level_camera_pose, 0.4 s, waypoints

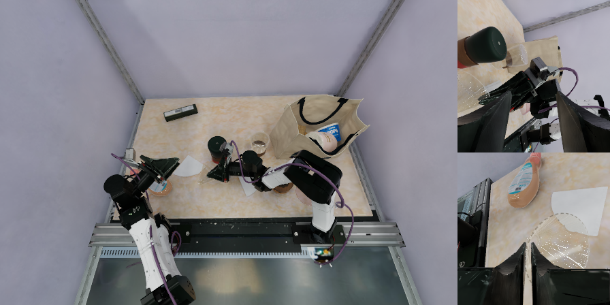R -106 753 331, -99 8 14, 16 46 87, 5. L -216 612 318, 55 1 84, 27 -95 -17, 53. Camera 854, -3 87 50, 100 3 0
R473688333401508514516546587005 L446653329555501584527405483053

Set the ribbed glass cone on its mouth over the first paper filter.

R474669333401497516512550586000 L442658332550509586528404494054
